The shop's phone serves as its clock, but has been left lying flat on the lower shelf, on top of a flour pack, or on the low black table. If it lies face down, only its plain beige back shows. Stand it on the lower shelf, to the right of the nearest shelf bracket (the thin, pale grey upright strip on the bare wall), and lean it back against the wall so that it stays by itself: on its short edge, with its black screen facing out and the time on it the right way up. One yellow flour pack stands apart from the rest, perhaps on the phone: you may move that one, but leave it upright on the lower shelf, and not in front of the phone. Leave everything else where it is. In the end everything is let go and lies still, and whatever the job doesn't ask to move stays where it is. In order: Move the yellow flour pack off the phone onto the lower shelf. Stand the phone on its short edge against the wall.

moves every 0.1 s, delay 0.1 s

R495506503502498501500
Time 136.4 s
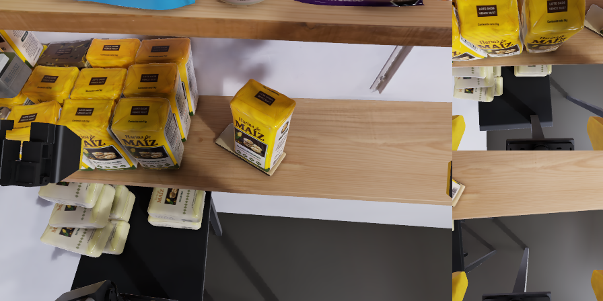C560 R574570279507590543599499487094 L439566294507588547599497490094

R490511506505495503500
R476523515511488507500
R464531522515482511500
R451537530519475515500
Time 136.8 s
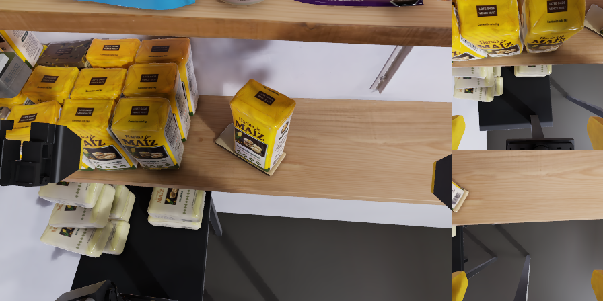C560 R572576283503586550600501491094 L439566294507588547599497490094

R444537536522471517500
R440532540524467517500
R438527540524465517500
R439521537524465516500
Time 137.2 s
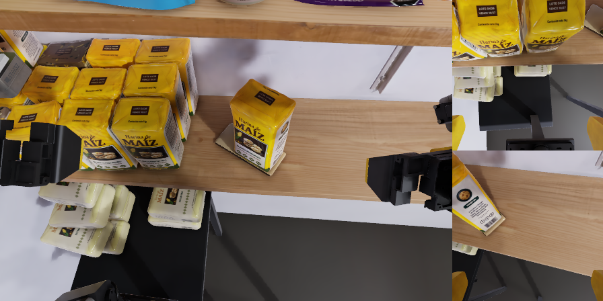C560 R559587299477568570597510522094 L439566294507588547599497490094

R441519533522466515500
R444519526520468513500
R447520521517469512500
R453520514514472510500
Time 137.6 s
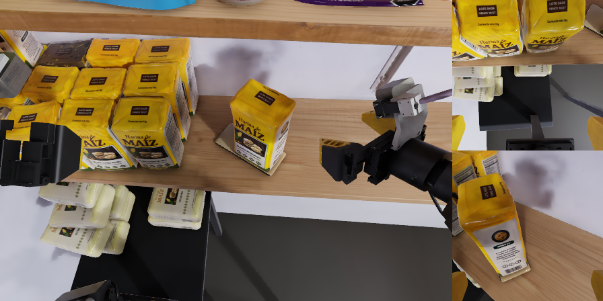C560 R543592315447539575583505555094 L439566294507588547599497490094

R458519510511475509500
R467516503507481507500
R474513498504485506500
R483509494500490504500
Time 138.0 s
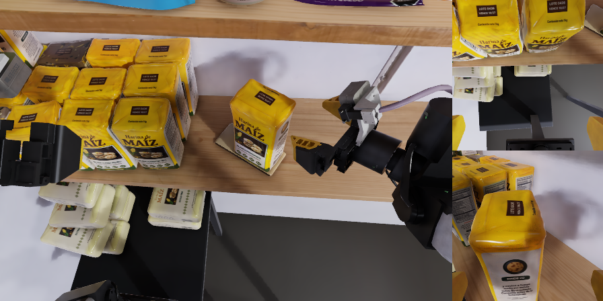C560 R532596322429523567568497573094 L439566294507588547599497490094

R489506493498493503500
R493504494498496503500
R494504495498497502500
R494505495497497502500
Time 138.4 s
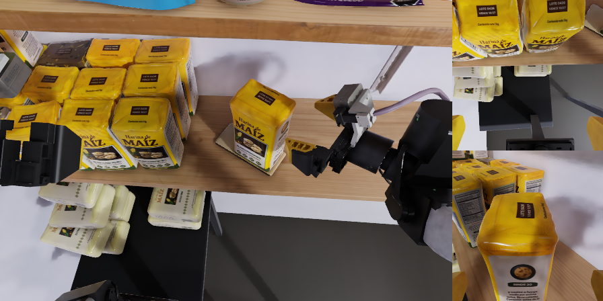C560 R530597322426520564565497576094 L439566294507588547599497490094

R494505495497497502500
R496505496497498502500
R498503497
hold
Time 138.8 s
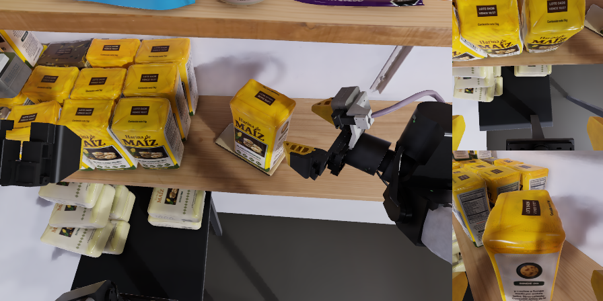C560 R529598321424521562563500577094 L439566294507588547599497490094

hold
hold
hold
R498499501
R496499502501499499500
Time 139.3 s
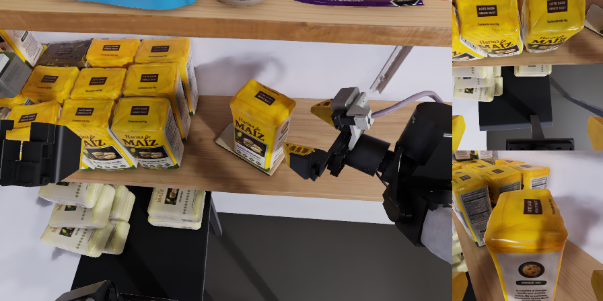C560 R529598320424521561563501578094 L439566294507588547599497490094

R492499506
R490499510502500500500
R486498516503500500500
R485498520
